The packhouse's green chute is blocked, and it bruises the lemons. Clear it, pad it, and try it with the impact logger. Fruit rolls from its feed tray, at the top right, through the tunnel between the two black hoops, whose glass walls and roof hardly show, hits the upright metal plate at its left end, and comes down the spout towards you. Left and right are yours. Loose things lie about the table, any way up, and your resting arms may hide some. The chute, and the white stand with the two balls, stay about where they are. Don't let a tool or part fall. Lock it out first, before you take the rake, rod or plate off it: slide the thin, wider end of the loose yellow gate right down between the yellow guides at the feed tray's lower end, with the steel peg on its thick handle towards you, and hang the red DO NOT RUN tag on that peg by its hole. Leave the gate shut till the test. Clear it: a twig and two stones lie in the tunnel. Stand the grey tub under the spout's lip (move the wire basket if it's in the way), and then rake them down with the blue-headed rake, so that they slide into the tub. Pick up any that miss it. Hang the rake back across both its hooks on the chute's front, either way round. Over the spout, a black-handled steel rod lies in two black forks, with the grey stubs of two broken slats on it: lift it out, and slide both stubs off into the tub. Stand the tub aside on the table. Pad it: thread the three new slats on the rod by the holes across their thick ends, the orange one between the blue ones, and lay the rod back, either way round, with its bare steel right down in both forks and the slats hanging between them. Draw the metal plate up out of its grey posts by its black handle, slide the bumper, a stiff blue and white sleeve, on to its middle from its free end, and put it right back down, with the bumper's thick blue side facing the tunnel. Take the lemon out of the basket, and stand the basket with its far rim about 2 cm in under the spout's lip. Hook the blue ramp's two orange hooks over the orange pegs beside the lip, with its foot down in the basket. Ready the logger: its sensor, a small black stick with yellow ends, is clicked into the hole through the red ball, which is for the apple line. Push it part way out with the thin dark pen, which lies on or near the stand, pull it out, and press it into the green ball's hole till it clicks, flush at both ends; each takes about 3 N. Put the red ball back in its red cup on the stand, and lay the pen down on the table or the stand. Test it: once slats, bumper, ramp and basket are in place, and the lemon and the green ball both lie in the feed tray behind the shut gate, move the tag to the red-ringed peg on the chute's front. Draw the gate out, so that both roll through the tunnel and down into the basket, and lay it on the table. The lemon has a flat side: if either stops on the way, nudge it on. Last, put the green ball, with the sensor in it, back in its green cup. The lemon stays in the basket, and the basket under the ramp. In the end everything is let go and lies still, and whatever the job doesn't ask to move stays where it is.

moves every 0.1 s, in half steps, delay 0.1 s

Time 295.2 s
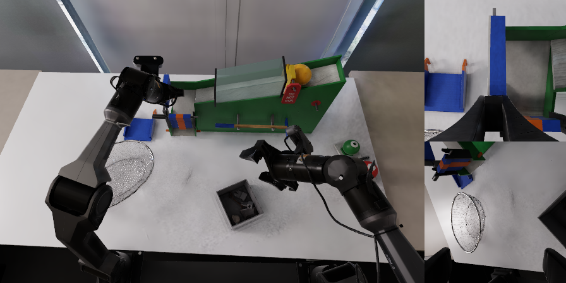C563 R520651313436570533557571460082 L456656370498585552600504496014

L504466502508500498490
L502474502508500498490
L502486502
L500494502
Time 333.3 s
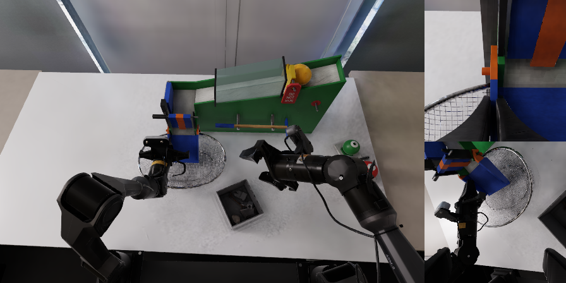C563 R520651313436570533557571460082 L456698353502543590600501497006

L496514496
L496514496
L496514496
L496514496
L496514496
L496514496
L496514496
L496514496
L494498496484498501496
L492484496474498502496
L494476492468500502496
L491468488468502500496
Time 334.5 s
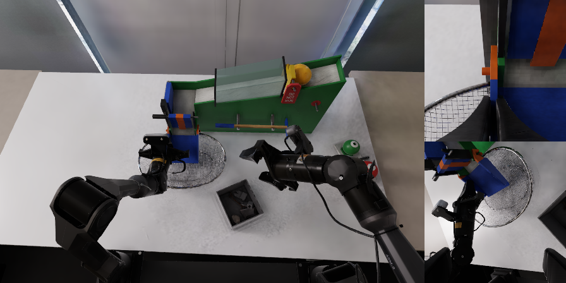C563 R520651313436570533557571460082 L456697353501552585600502497006

L491476479480508499496
L490488473488512499496
L490498473496512498495
L492504474496508500495
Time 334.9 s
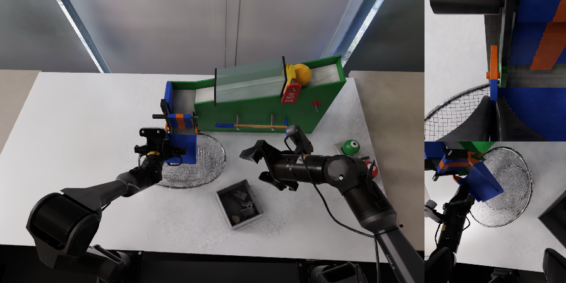C563 R520651313436570533557571460082 L455693350505558581600502492006

L493506476496508500495
L493504476496508500495
L490504475498508500495
L490504473498508500495
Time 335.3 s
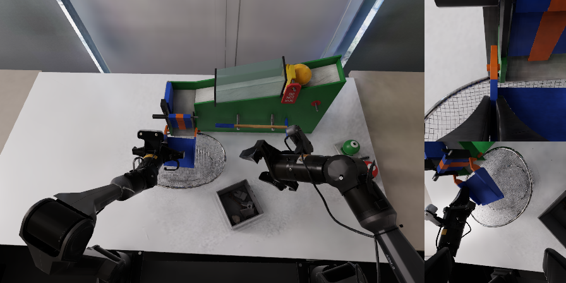C563 R520651313436570533557571460082 L454693348508559581599502489006

L490504475496508500495
L491502481
L493504486
L495506488
